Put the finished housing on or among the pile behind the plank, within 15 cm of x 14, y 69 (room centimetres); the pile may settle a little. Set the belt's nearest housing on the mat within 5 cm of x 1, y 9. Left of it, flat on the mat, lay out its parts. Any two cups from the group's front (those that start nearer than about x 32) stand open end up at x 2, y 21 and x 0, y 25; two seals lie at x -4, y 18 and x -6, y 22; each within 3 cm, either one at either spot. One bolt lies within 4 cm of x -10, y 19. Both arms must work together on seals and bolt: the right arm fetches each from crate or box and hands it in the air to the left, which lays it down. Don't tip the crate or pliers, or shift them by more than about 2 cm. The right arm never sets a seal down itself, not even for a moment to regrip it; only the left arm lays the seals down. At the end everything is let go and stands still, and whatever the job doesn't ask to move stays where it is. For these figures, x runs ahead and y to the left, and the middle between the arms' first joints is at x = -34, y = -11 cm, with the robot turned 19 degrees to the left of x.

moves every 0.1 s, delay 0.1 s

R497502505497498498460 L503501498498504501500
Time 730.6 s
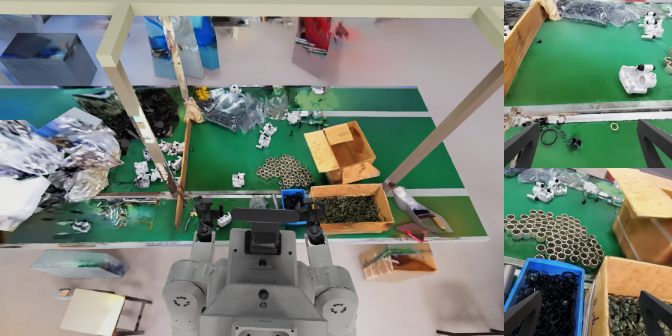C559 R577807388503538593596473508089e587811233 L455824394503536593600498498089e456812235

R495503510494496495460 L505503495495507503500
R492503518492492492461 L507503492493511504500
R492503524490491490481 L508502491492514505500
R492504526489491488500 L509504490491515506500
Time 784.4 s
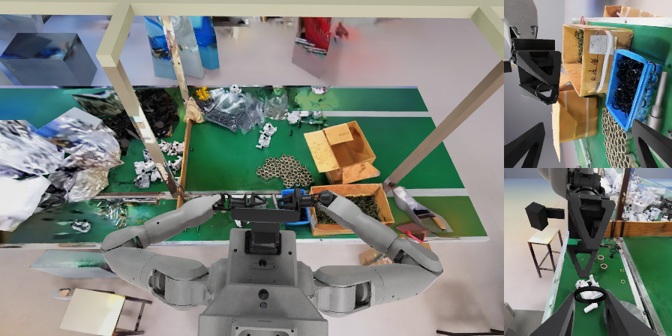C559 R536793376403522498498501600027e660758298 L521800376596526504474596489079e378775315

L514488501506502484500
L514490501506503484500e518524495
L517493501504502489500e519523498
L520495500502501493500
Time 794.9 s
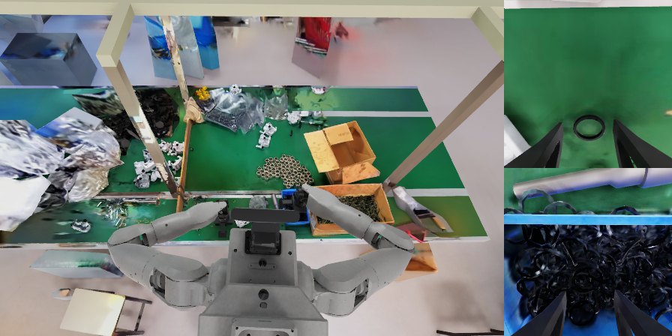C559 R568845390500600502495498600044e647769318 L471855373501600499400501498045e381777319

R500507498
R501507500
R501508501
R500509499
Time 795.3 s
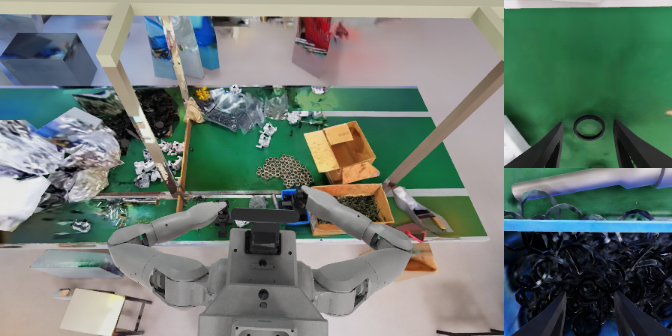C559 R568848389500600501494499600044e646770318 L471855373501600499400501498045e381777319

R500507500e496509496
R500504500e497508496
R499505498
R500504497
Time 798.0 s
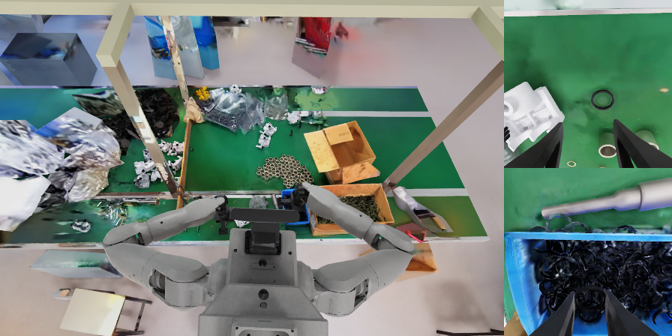C559 R563836389491600499494501600027e647769317 L476842373511599500401511499045e378773319

R495476496499501519500e511503474 L521475502501500481500
R493482489498500519500 L520478501500500482500
R492482488498500519500 L521479500500500481500
R493478494499501519500 L522478501501499480500
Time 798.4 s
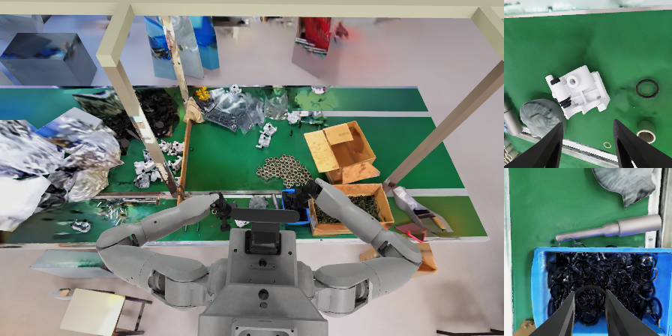C559 R559826387464593498495501600027e651769309 L486832375539592500408539499045e374769316

R493475497500501519500 L520478501501499481500
R493477495499501519500 L520479501500500481500
R492479493499500519500 L521479502500500481500e500506490
R491480493499500519500 L522478502501500481500e502509490
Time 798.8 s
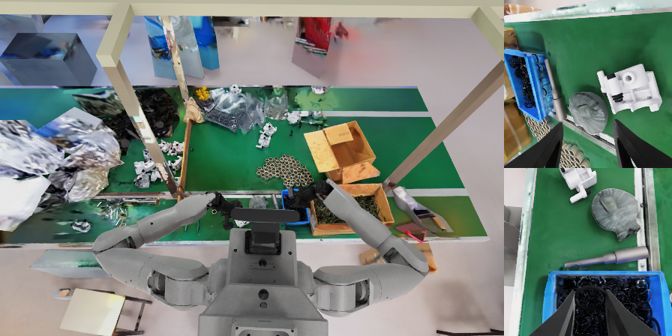C559 R556816386439580497496500600027e654768301 L496822375563577501423563499045e373769313

R491480494499501518500 L523480501501500481500
R490479495499501518500 L525482499500500480500
R489480495499501519500 L524481501500500480500
R488481494499501519500 L523479504501500481500
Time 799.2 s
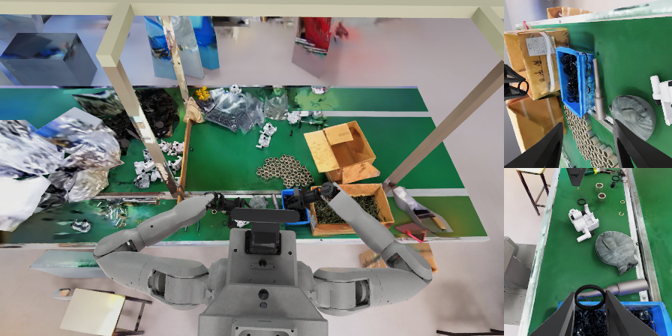C559 R551808383420560496496500600027e655769295 L506813375583556501444583499045e374773310

R488483494499501519500 L524479504501500481500
R486483494499500519500e493516487 L525478503501500480500
R485483495499501519500e490520488 L525479503501500480500
R482483493499501520500 L524479503500500481500
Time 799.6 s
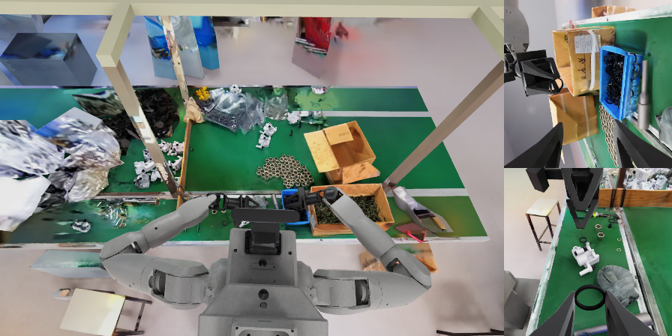C559 R546801381407536497497499600027e654772290 L515804376595531501469595500045e378779309

R481485491499500520500 L525480503500499481500
R482485492499500520490 L525480503501499481500
R484485495499501517504 L524486502501500486500e518517505
R487486496499500514500 L524491502500500491500e517514509
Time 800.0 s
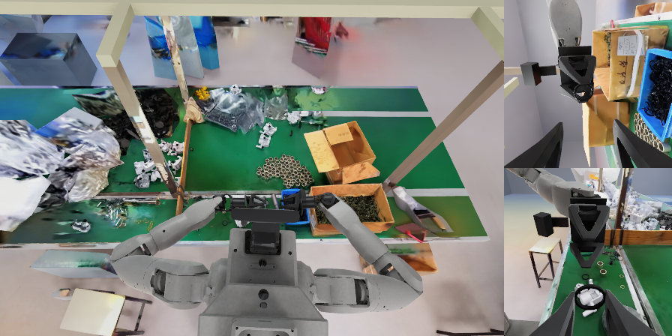C559 R539795377400509497497500600027e650780286 L524796376600505501495600499045e385786309

R493492499500500507500 L523494503500500496500
R498494502 L520492506
R500495503 L518494504
R501495503 L511497503
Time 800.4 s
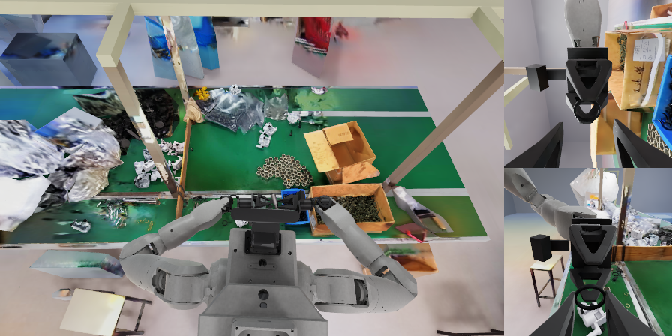C559 R536794376400499497497501600027e647784285 L533794376600499501501600499045e390791311

R500496503 L508499503
R500496503 L508499503
R500497502 L509499503
R500497502 L509498502
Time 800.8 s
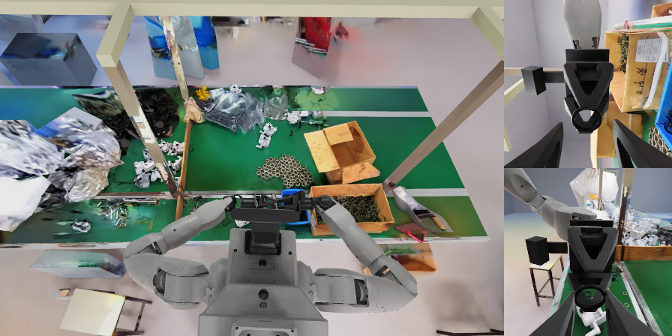C559 R536793376400500497497501600027e647784285 L536794376600499501501600499045e393793312

R500498501 L508499502
L507499503
L507499503
L504499502
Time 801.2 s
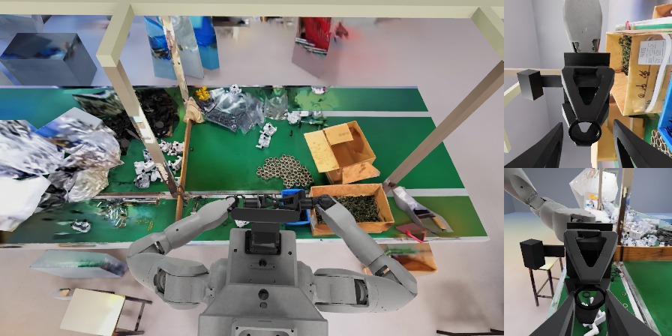C559 R536793376400500497497500600027e647784285 L539794376600499500501600499045e395794313

L502499502
L500500502
L500500502
L500500502
L500500502
L500499502
R500500500500500500490
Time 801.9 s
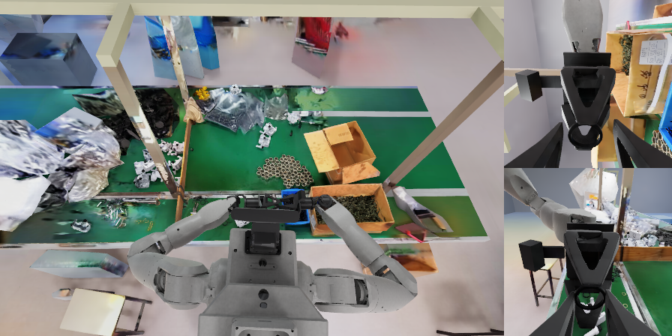C559 R536793376400500497497500600027e647784285 L540794377600499501501600499045e396795314

R500500500500500500504
hold
hold
L500500500500500500475
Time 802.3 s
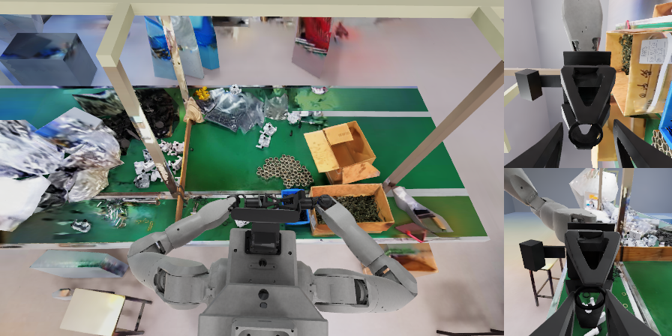C559 R536793376400500497497500600027e647784285 L540794377600499501501600499045e396795314

L500500500500500500475
L500500500500500500486
L500501500500500500494
L500501500500500500494
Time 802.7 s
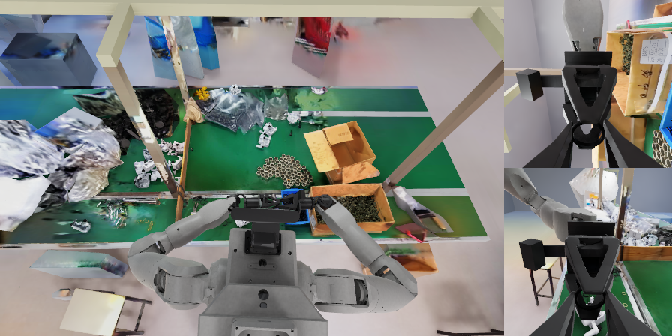C559 R536793376400500497497500600027e647784285 L540793377600499501501600499027e396795314

L500501500500500500494
L500500500500500500504
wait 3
R500500500500500500514
R500500500500500500510
R500500500500500500506
hold
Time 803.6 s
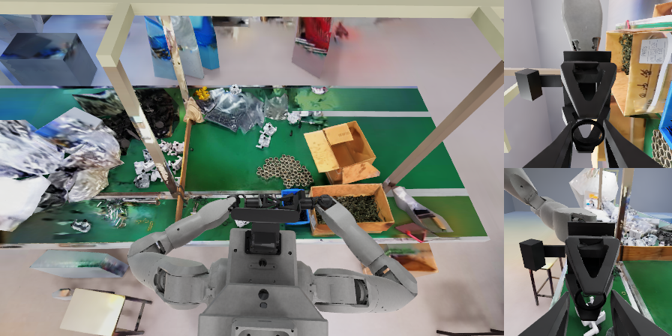C559 R536793376400500497497500600037e647783285 L540794377600499501501600499027e396794314

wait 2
R514500501 L486502499500500501500
R529500502 L472504498500500503500
R539502504501500493500 L461511499500500509500
R542508505500501485500 L459517498500500515500
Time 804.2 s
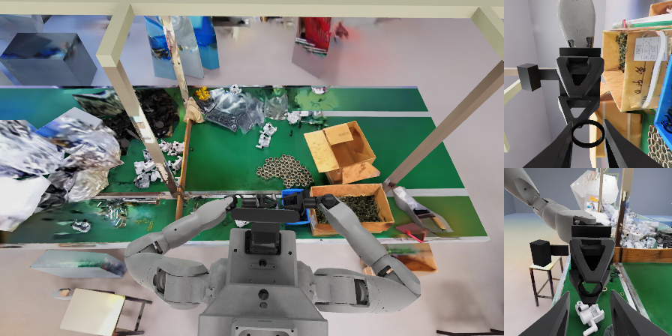C559 R542791377400500497497499600037e650780284 L534795377600502501498600500027e392792313

R532506503500500486500 L470514497499500513500
R532503504501500486500 L472511497499500513500
R533503504501499485500 L470514496499500515500
R527503502501499488500e512479499 L475511497500500512500
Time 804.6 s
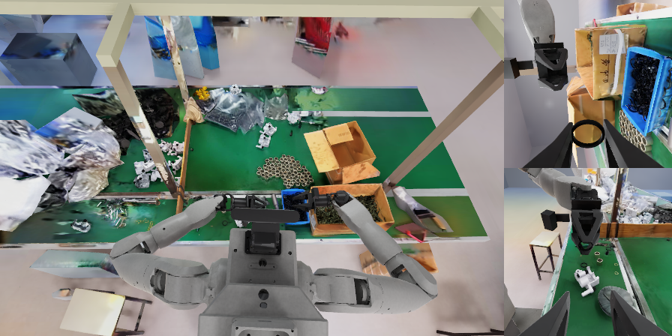C559 R556794378402519498498500600037e657769283 L522802377598522502478598499027e383783311

R530502505501500487500 L472513498500500513500
R533503506501500485500 L469516496499500515500
R528507501500499487500 L475511495499501512500
R530503504501500487500 L472512498499500513500
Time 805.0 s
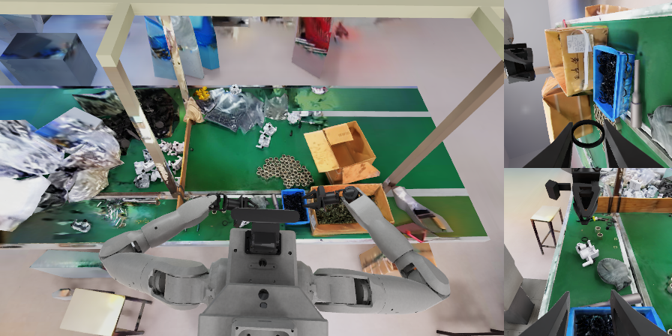C559 R567795379407536497497499600037e662759283 L512808376592540502460592499027e376776310

R534503506501500485500 L470515496499500515500
R529503504500500487500 L476511495499500511500
R532501506501500487500 L473512497499500512500
R535502506501500485500 L469515497499500515500
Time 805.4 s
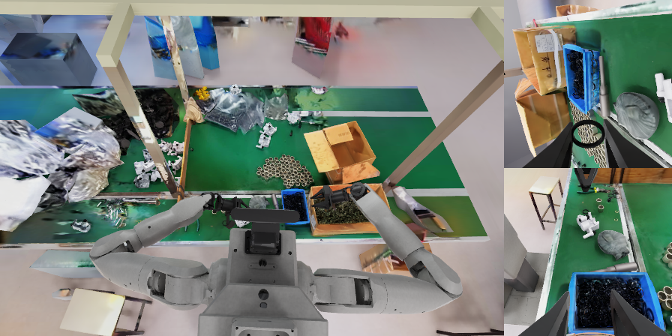C559 R578796380415552497496499600037e666750283 L502814376583556502444583499027e371769309

R529502505501500488500 L476511496499501512500
R531501506501501487500 L474511497499500512500
R534503505501500485500 L470514497499500515500
R529502505501500488500 L476512496499500512500
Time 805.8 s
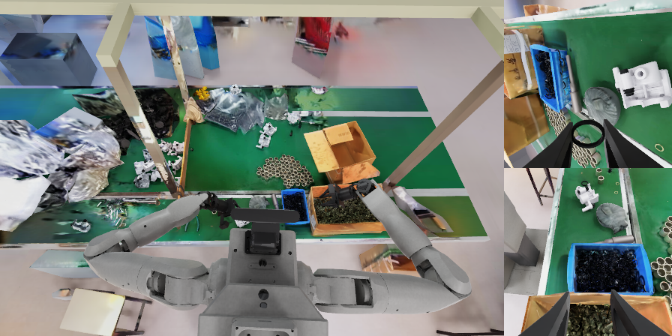C559 R590797382425567498496499600037e668743283 L491820375571571501429571499027e368765308

R531501506501500488500 L474511497499500512500
R534504505501500485500 L470514497499500515500
R528504504500501487500 L475512496499500512500
R529503504500501488500 L475511497499500512500
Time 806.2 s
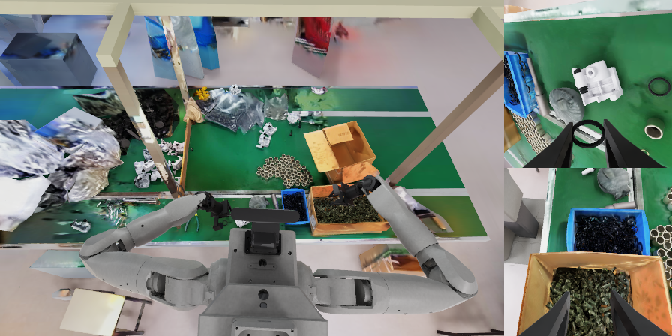C559 R602798383439579498495499600037e669738283 L480826374556583501417556498027e366761307

R533506504501500486500 L470514497499500514500
R529507503501500488500 L474512497499500512500
R528506503500500488500 L475514497500500512500
R532508503500500486500 L472519497500500515500
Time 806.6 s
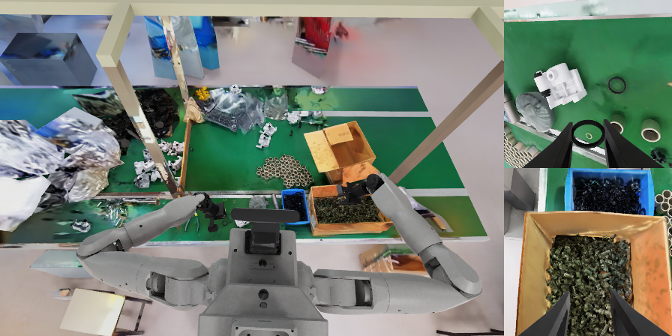C559 R613801384454589499495499600037e670735283 L471831373541591500409541498027e365759307

R527507504501501488500 L476517497499500513500
R528508503501501487500 L483519498499500512500
R533511502501500485500 L486522501500500515500
R527509502501500488500 L494518500499500512500
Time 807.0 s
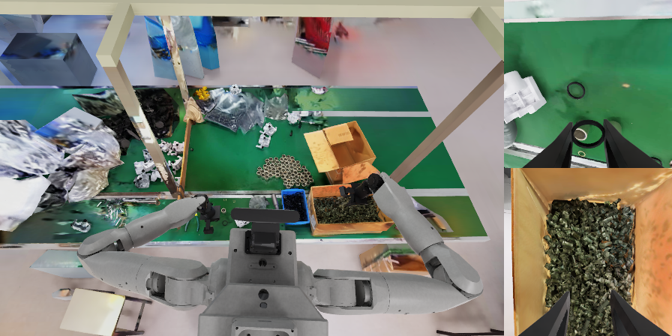C559 R624804385471596499494499600037e670734283 L461838372521598500402521498027e366760307

R526510501500501489500 L502518498499500509500
R527511501500500487500 L502519501500500509500
R526511502500500488500 L501519502500500509500
R520509501501501491500 L504517500499500505500
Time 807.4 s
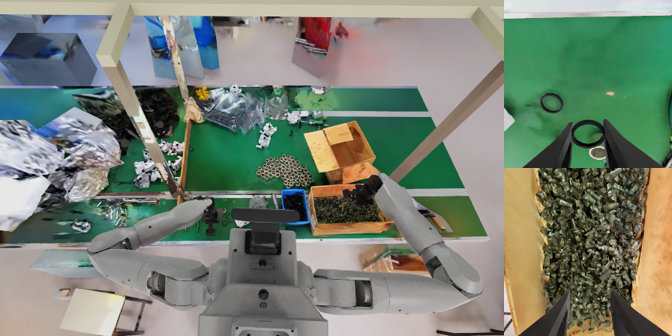C559 R635808385489599500494500600037e670734283 L459846372506600500400506498027e370766311

R516508501501501493500 L503512501
R514507500500500494500e499506499 L499510501500500502500
R511506500500500495500 L499509499
R505507499 L500509499
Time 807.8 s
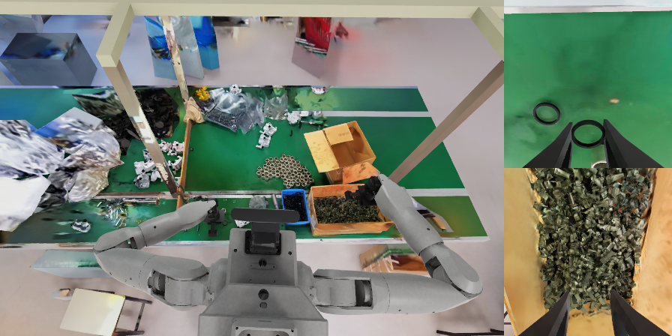C559 R642810386499600501494499600037e670735283 L460851373502600500400502499027e373770312

R500507497 L501508499
R500503499 L500509498
R501502499 L501509498
R502501499 L501510498
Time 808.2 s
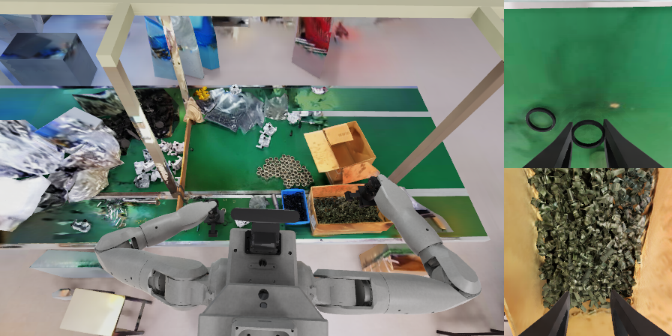C559 R642811386500600501494499600037e670736283 L460853373501600500400501499027e374771312

R501501499 L501507498
L500504498
L501501498
L501501498
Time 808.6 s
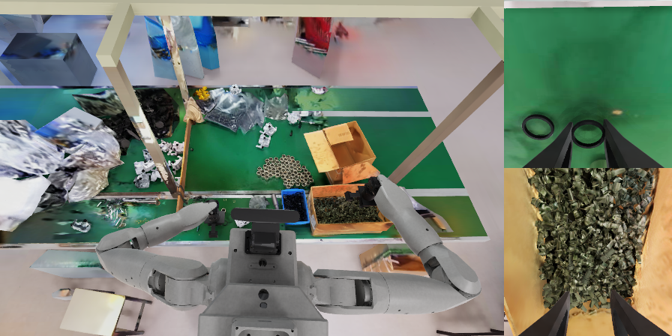C559 R642811386500600501494499600037e670736283 L460855373501600500400501499027e374772312

L500501498
hold
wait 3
R509508501500504498500 L500500500500500500520
R517515501500508495500 L500500500500500500520
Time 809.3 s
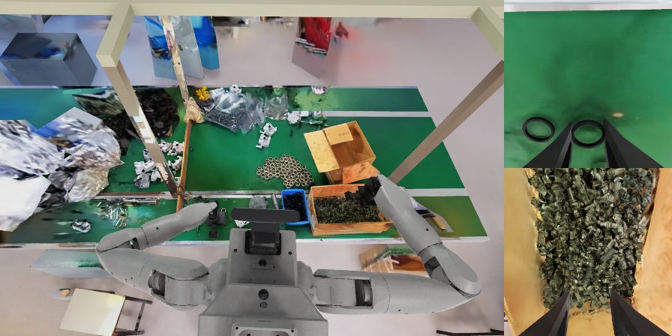C559 R643811386500600501495499600037e670736283 L460856372501600500400501499030e374772312

R524523500499511493500 L500500500500500500514
R524527499499512493500
R518521500499510495500
R516522501499509495500
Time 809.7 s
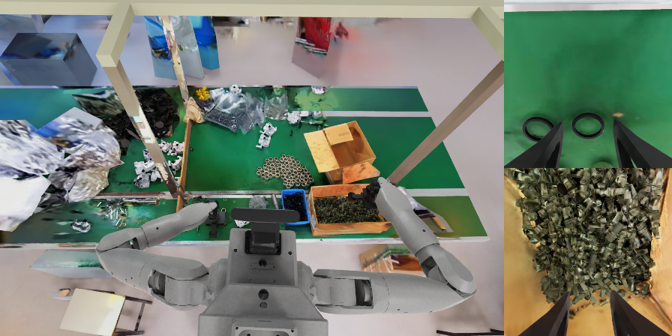C559 R652819386510599499510500600037e669740283 L460856372501600500400501499045e374772312

R518526502500509495500
R515525501500508496500
R508526500500504498500
R505524501
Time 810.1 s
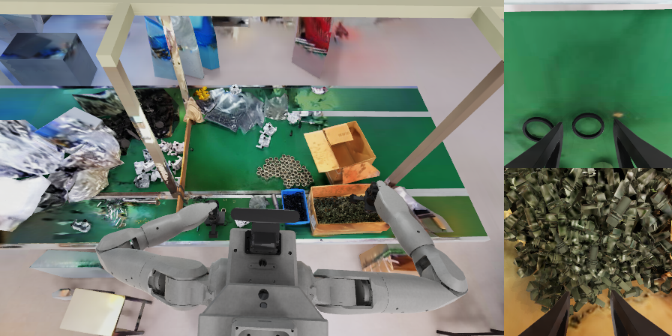C559 R659828385517599496521500598037e667746284 L460856372501600500400501499045e374772312

R503523501
R501516499
R500513499
R500511500
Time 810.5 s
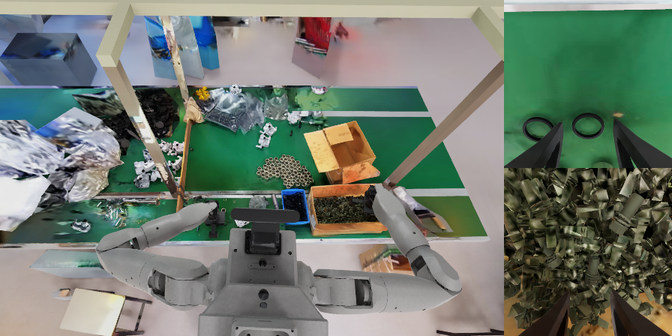C559 R661836385517598496522500597037e666751285 L460856372501600500400501499045e374772312

R501511501
R500508501
R499508500
R500507500
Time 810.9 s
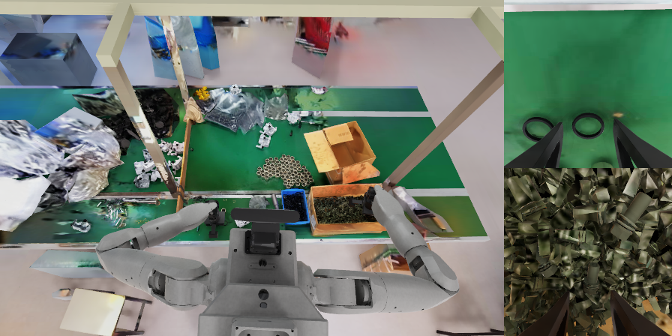C559 R662839385517598496522500597037e665753285 L460856372501600500400501499045e374772312

R500508500
R500509500
R499509500
R499506500
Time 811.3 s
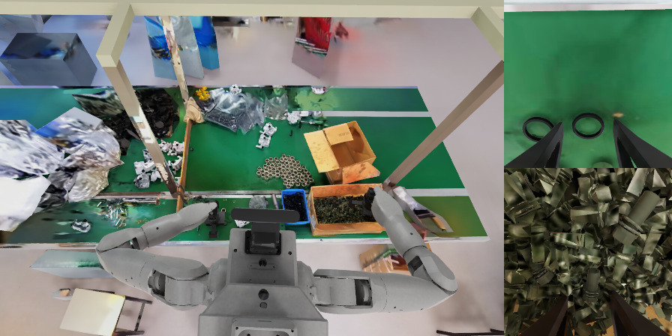C559 R662842385517598496522500597037e664754285 L460856372501600500400501499045e374772312

R499502500
hold
hold
R499500501500499501471
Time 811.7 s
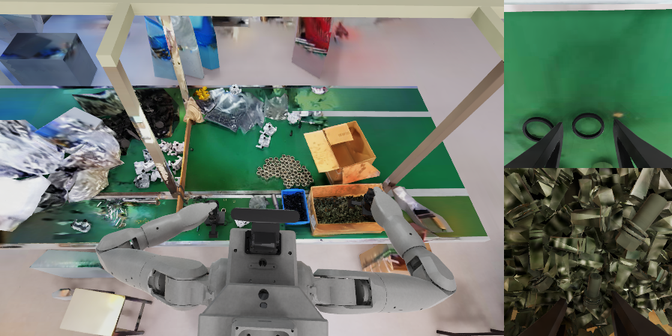C559 R662843385517598496522500597037e664755285 L460856372501600500400501499045e374772312

R499500501500499501471
R500500501500500500484
R499500501500500500494
R499500500500500500494
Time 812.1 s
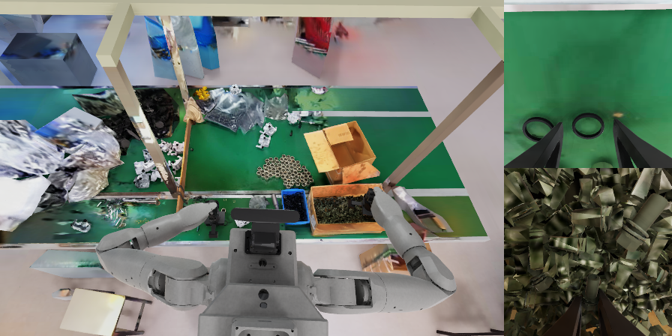C559 R662843385517598496521500598015e664754285 L460856372501600500400501499045e374772312

R499500500500500500494
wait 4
R497486500 L500484500
R495472500 L501469500
R494454501500499503490 L506461501497497497500
R499441504502499504490 L510460508496493494500
R503443503502499507490 L513469507494492492500
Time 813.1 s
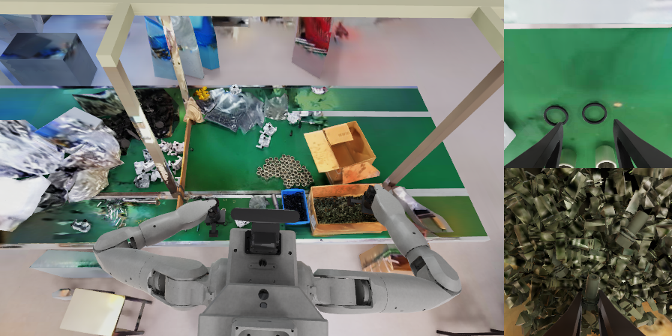C559 R658833385513599496521501598015e666749284 L463846371504600495400504496045e373769313

R504453500501499510490 L513479504493492492500
R504464497500499511490 L512484503493492493500
R497468495500498513490 L515483504492491492500
R490468496500498516490 L519481506491489489500
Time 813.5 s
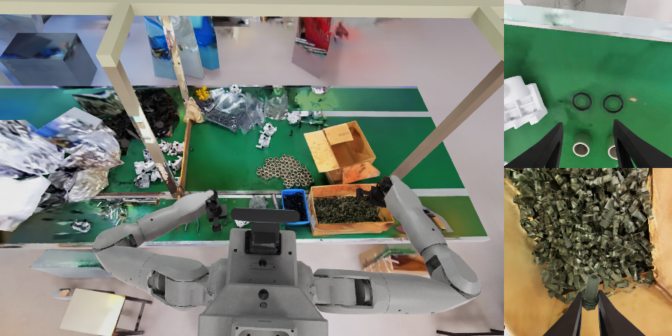C559 R657814386496600499519502598015e670735282 L468838371516598485402514484045e373768315

R482472495501498515490 L521480507491489489500
R476476497502499514490 L519483505492490490500
R478483496501498511490 L515487504493492492500
R474489495500498509490 L514487504494493493500
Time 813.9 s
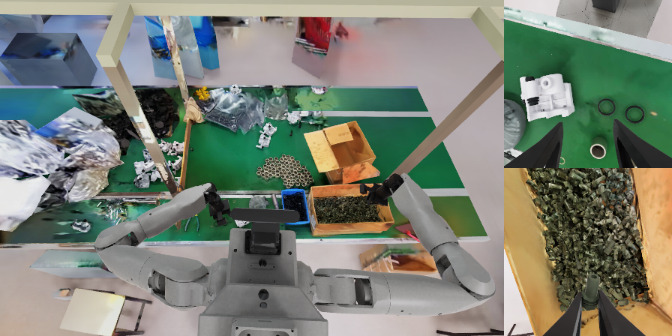C559 R648804385474597501517504598015e672724280 L475831372532592476408523468045e374768317

R468493495501499509490 L513487504494493493500
R462493494500499511490 L515485504493492492500e504507500
R479495495500498506490 L510490504496495495500e504506499
R479496497501498507490 L510493502496495495500
